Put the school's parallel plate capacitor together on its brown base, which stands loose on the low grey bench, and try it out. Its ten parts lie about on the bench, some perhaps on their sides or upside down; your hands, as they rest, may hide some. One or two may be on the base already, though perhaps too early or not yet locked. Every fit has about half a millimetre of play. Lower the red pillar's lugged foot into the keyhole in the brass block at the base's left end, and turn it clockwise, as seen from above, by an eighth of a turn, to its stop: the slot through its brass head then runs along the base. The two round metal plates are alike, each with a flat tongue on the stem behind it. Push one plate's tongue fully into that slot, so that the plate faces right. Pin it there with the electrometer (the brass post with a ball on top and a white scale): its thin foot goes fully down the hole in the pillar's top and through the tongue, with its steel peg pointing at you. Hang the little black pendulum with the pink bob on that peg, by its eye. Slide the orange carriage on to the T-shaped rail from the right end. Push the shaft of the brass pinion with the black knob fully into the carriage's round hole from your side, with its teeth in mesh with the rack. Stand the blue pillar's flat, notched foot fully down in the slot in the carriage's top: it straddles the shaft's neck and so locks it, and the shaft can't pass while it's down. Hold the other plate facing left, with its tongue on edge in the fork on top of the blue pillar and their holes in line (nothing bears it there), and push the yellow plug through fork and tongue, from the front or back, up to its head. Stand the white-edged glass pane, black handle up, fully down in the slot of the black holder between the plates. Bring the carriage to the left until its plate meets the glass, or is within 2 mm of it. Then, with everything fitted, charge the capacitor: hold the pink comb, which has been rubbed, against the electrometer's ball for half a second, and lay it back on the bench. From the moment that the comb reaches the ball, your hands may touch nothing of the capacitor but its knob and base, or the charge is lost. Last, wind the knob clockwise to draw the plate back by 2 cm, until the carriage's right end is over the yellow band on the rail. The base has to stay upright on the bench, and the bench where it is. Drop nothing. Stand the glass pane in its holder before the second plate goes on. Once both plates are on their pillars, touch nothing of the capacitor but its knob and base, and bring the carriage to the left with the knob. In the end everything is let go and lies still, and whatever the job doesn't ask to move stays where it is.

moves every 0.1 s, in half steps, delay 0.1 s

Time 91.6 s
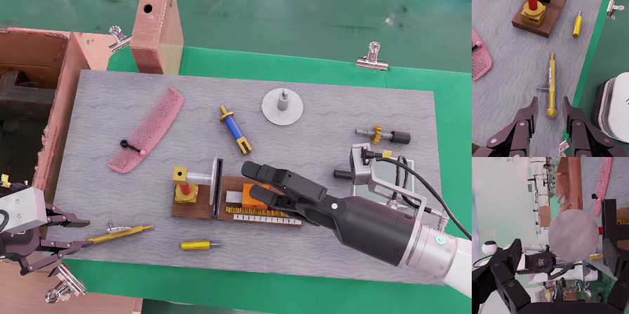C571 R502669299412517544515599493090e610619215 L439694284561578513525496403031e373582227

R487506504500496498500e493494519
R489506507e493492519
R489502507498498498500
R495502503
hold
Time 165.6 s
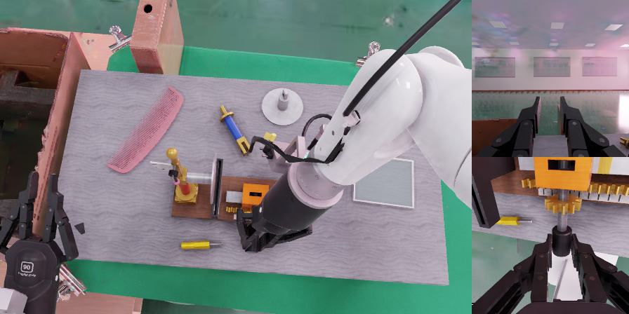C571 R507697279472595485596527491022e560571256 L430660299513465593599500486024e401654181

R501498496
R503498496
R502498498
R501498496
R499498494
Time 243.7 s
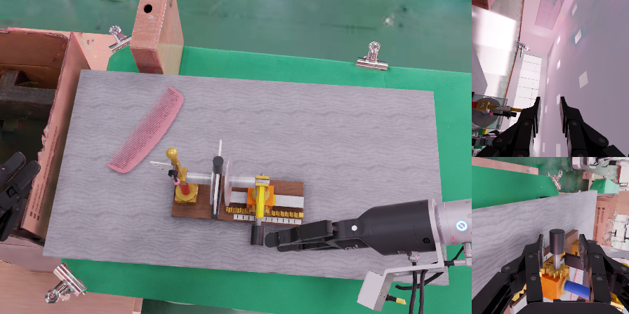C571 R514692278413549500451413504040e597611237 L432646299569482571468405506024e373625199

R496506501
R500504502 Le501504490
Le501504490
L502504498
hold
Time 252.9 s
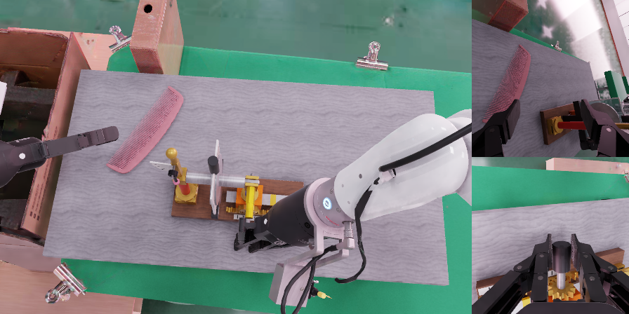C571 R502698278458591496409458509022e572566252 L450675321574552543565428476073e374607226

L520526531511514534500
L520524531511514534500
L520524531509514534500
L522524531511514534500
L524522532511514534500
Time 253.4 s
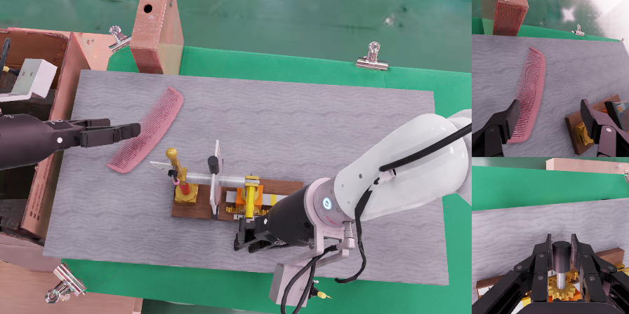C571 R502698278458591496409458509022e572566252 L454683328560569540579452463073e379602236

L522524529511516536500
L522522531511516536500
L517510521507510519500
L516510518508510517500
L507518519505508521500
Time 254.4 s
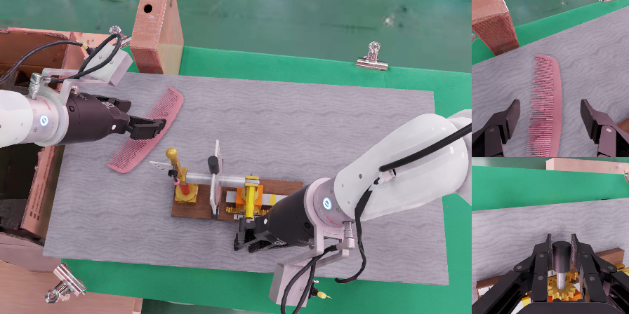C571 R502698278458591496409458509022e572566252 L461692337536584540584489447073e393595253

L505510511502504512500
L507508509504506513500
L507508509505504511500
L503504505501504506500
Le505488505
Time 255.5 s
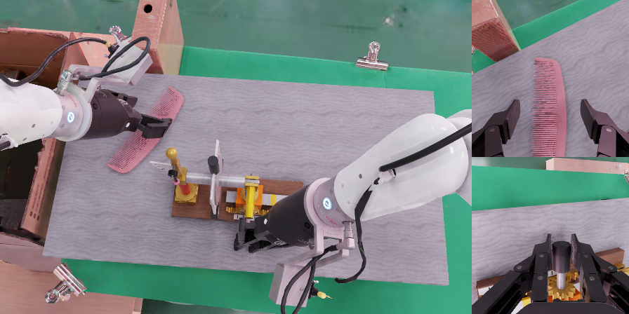C571 R502698278458591496409458509022e572566252 L463695340529586541583499444073e398593257

hold
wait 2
L503520506
L508542513502500500500
L511552510
L511550508
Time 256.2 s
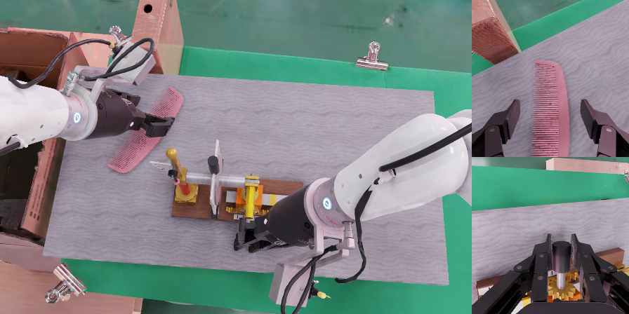C571 R502698278458591496409458509022e572566252 L464699342529586542583499444073e400595258

L509536507
L508526503
L504512503500502500460
L500506500500502500460
L500502500500500498460
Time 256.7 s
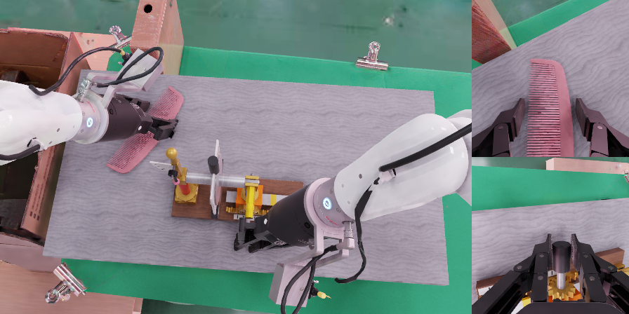C571 R502698278458591496409458509022e572566252 L465705343529586542582500443057e403599259

L498500498500498500460
L498500498500498500460
L496500497500502500460
L496482501
L498466502
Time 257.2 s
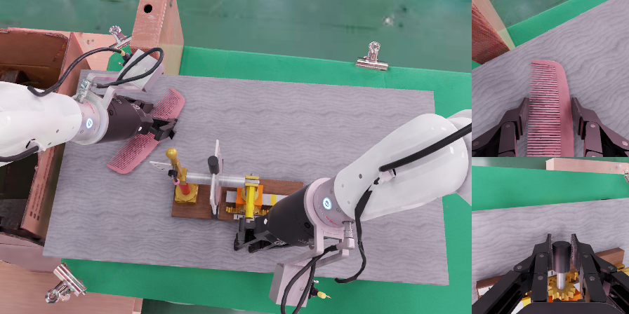C571 R502698278458591496409458509022e572566252 L465705343530586541582499443052e402599259

L500454502
L500454502
L498472502
L500488502
hold
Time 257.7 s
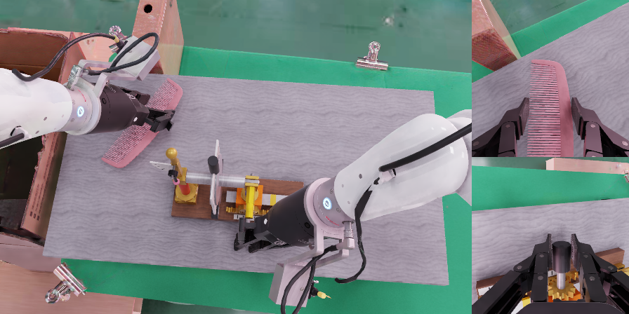C571 R502698278458591496409458509022e572566252 L465696343530586542582499443052e401594259

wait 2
L507454493500502500490
L516408488500506500490
L528382490502510500490
L529386484500512500490
L538392475500518502490
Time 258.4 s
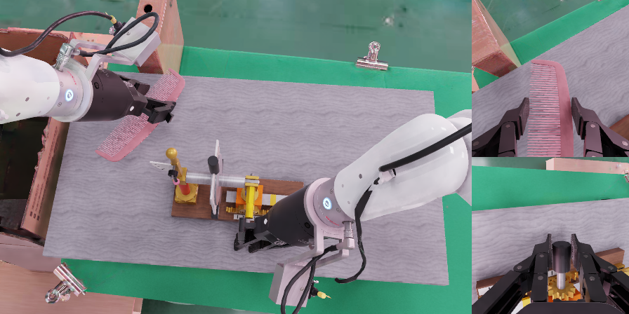C571 R502698278458591496409458509022e572566252 L469680340532586539579499439052e401585259

L543394470500518502490
L551398465500520500490
L554400463500522500490
L556406459498524502490
L558408458498526502490
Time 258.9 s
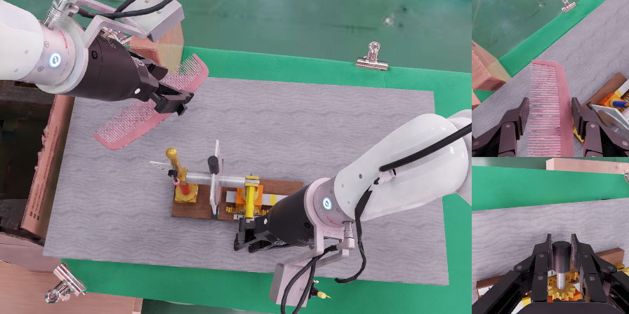C571 R502698278458591496409458509022e572566252 L480654331537587532567499425052e407571259

L565412453498526502490
L568416449498528502490
L565452453498528502490
L556486459498522502490e533472499
L541502465498518502490e523478497
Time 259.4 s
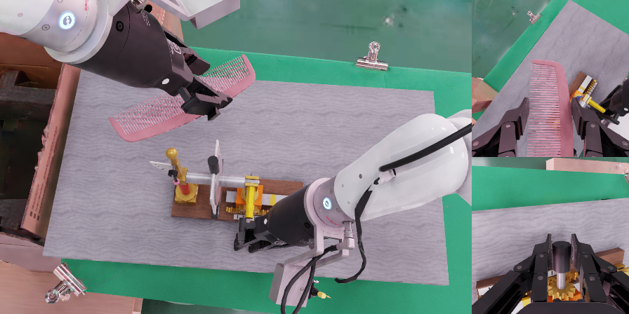C571 R502698278458591496409458509022e572566252 L495636319542588521547498412052e420560261

L531496480500512500490
L518510490
L509522495
L500526498500502500490
L498522502
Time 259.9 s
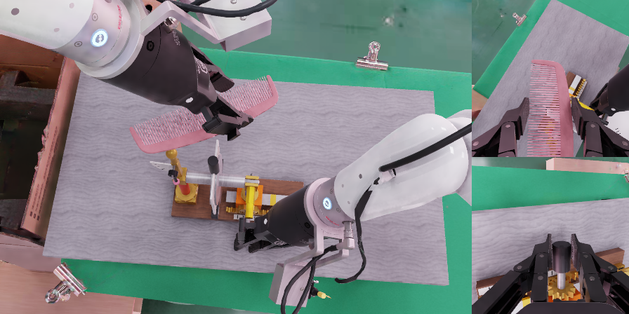C571 R502698278458591496409458509022e572566252 L501638315544588517540498408052e422558261

L500520502e496496497
L502518500e499492496
L504512501
L502512500500502500490
L500512500
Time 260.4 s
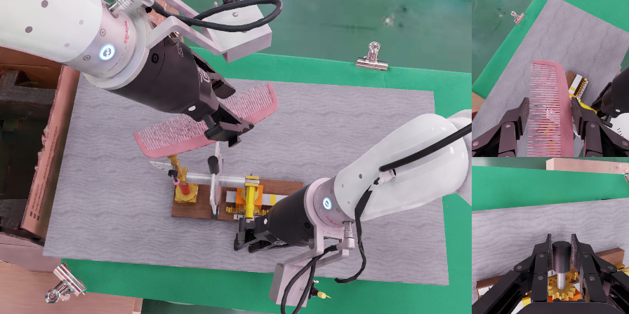C571 R502698278458591496409458509022e572566252 L501642314544588517539498408052e421558260

L500508500
L500504500
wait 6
L500504500
L500508500
L498510502
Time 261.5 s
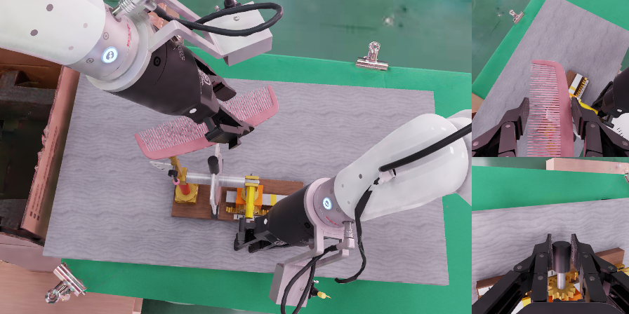C571 R502698278458591496409458509022e572566252 L502644314544588516539498408052e421559261

L498510502
L498510502
L498508502
L498508502
L498508502
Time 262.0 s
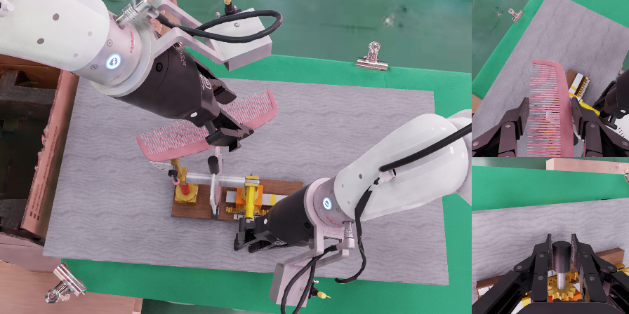C571 R502698278458591496409458509022e572566252 L502647314544588516539498408052e420561261

L498510502
L498510502
L498506500
L496504499
L496504499
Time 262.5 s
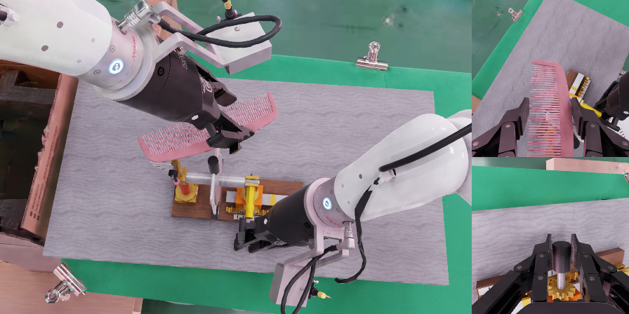C571 R502698278458591496409458509022e572566252 L502648314544588517539498408052e419562261

L498504500
L498502500
L498502500
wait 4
L500476502
L498452502
L497424508502496498490
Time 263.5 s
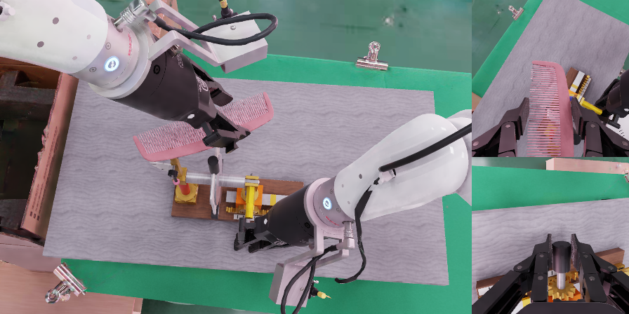C571 R502698278458591496409458509022e572566252 L500647315543589516539498408052e420561261

L490412513502492498490
L472454526502486498490
L461500535502480498490
L450522541502478498490e465500489
L456532538502482498490e465506489
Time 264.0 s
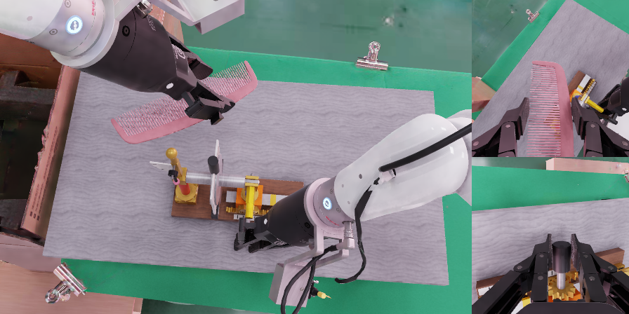C571 R502698278458591496409458509022e572566252 L493638320541588522550498414052e419556258

L465538533502482498490
L463548533502482498490
L475532523502490498490
L477534521502490498490
L474544527502486498490
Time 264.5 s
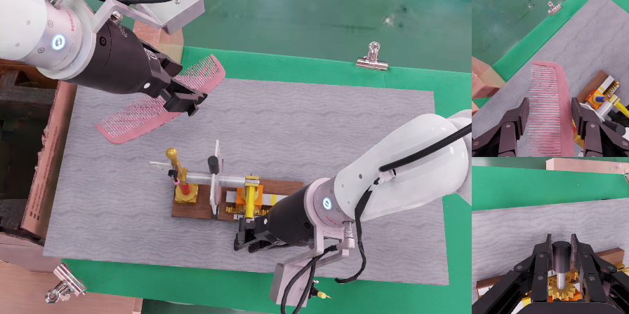C571 R502698278458591496409458509022e572566252 L484648328538588529562499421052e411560257

L464556529500484500490
L479534519500490498490
L481536518502492498490
L474548525502488498490
L466560526500486500490
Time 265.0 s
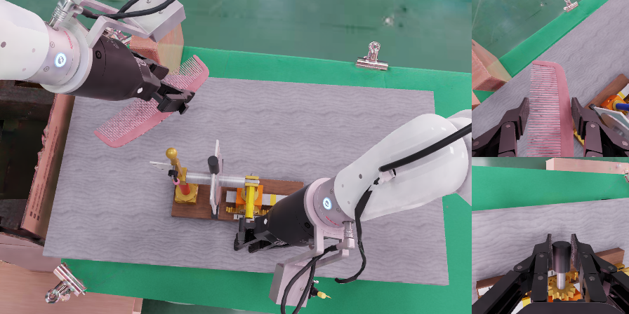C571 R502698278458591496409458509022e572566252 L477660334536587534570499429052e407565257

L482536516500492500490
L486538516502494498490
L481550522502490498490
L471566520500488500490
L486538514500492500490
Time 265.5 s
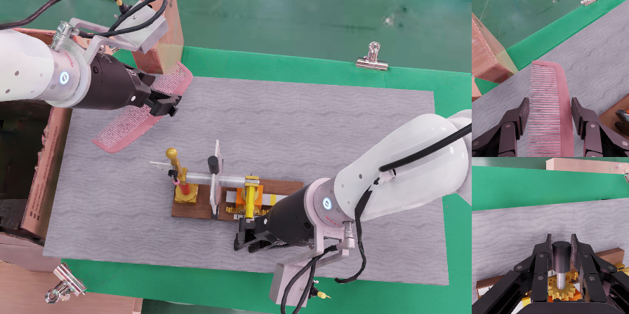C571 R502698278458591496409458509022e572566252 L471673339532587538577499436052e405571258

L488540512500494500490
L490554517502494498490
L484570514500492498490
L489544509
L493542509500496500490
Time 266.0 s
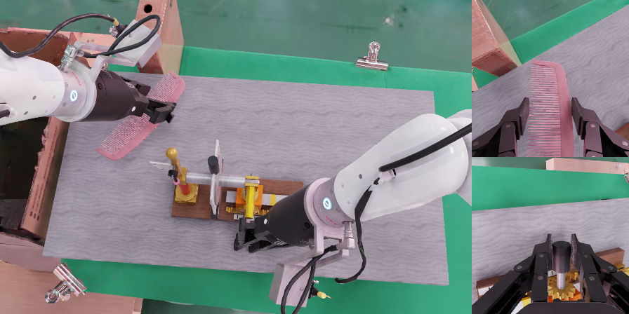C571 R502698278458591496409458509022e572566252 L467687342530587540580499441052e404579260

L494548511
L495554505500498500490
L497542506
L499524504
L501518504502498500490
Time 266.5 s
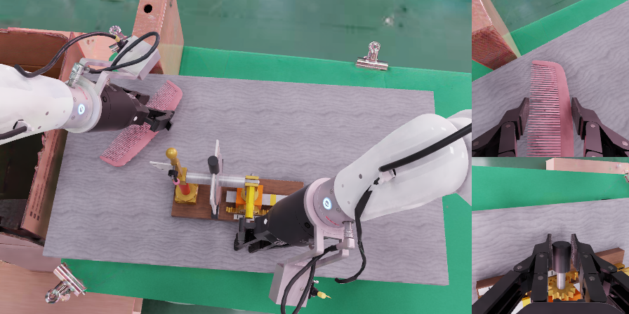C571 R502698278458591496409458509022e572566252 L465698343529587540582499443052e405585261

L503518505
L504520501
L504516503
L503512505
L504510503
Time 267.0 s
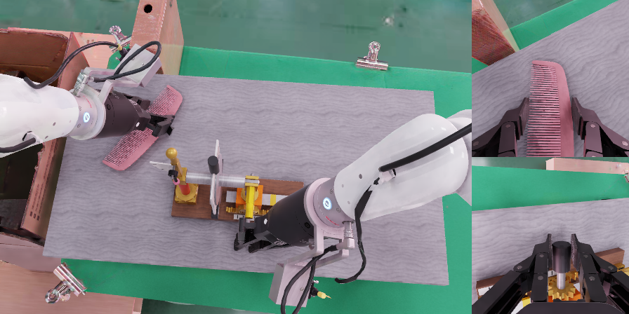C571 R502698278458591496409458509022e572566252 L465703343529586541582500443052e405588261

L504506503
L501506504
L502510502
L502508500500500500522
L502502500500500500522
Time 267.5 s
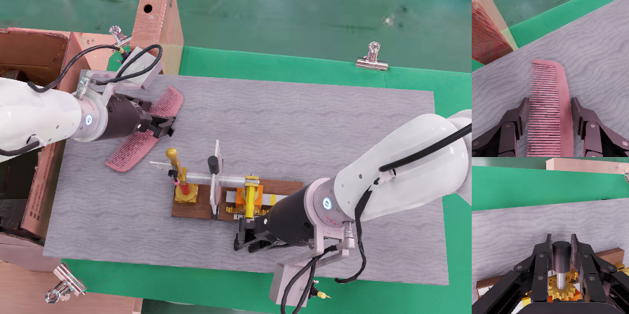C571 R502698278458591496409458509022e572566252 L465705344529586542582500443053e406590262

L502500500500500500519
L504498503500500498505
L504498503
L504498503
L502496502
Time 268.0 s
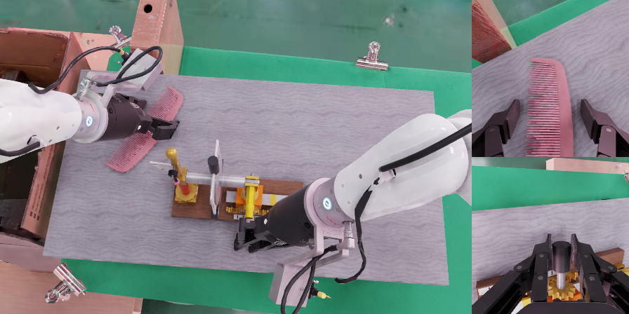C571 R502698278458591496409458509022e572567251 L465706343529586541582499443073e405590261

hold
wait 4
R500500500502500514490 L497478494
R500500500504500527490 L491460489
R498500502501502520490 L489468494
R500498500500502516490 L487476494
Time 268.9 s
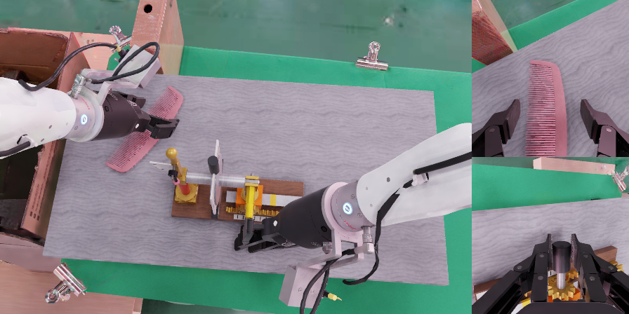C571 R502698278448586497414449507022e582573249 L465701342530586541582499443073e403587260

R500498500501500518490 L489476490
R500498500501502518490 L489472494
R500500500500502516490 L491478495
R500498500501502522490 L495490495
R500498500501502533490
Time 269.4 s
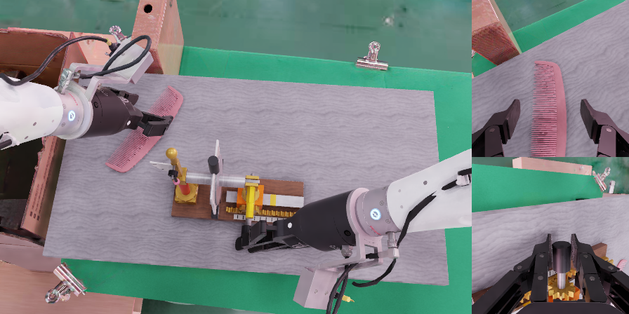C571 R503698278436577498423436506022e592585244 L463695341530586542582499443073e401583259

R500496500501502536490 L498502498
R500496500501502536490 L496502497
R500496500501502535490 L496502497
R500494500501502535490 L498502500
R500496500499502522514
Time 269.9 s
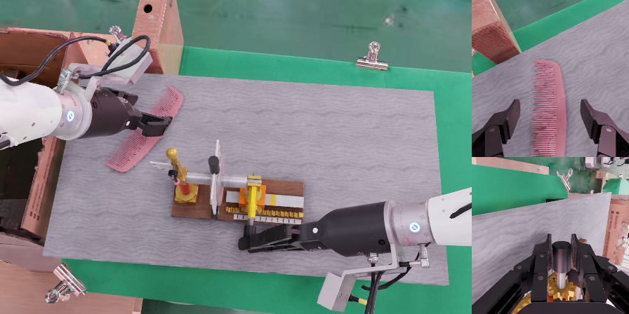C571 R503697278415553500447415503022e598607237 L463695340530586542582499443073e401583258

R498498500497502508511
R498496502500500500508
R495492503
R497490508
R497492508
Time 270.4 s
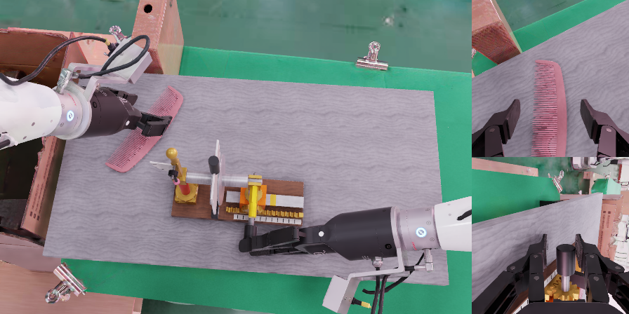C571 R504698278413549500451413505032e596613237 L463695341530586542582499443073e401583258

R497492506500500488500
R497496504498500473500
R503498506500500468500
R507504505501500466500
R506504503501500466500
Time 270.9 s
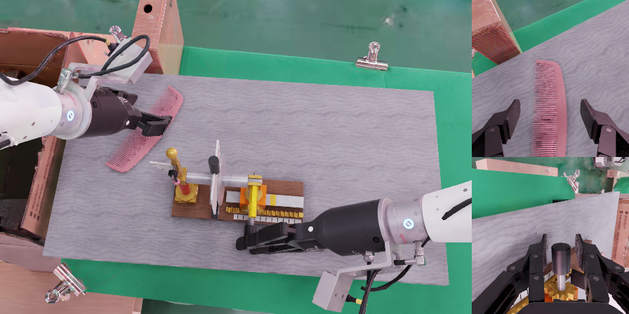C571 R503698278423564499436423507032e598598239 L463695341530586542582499443073e401583258

R503502505500498468500
R502502502500496468500
R502502502499498465500
R502500500499498465500
R502500500499496467500e415432530
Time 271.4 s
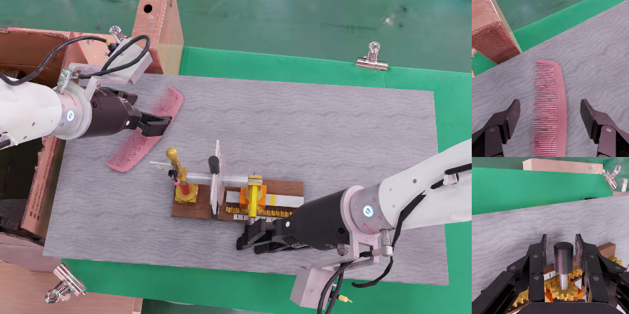C571 R504698278446584497416446510032e586577247 L463695341530586542582499443073e401583258

R502502500499496467500e405442527
R504502499499496467500
R502500500501496480479
R500500498501498494479
R502500498500500500486
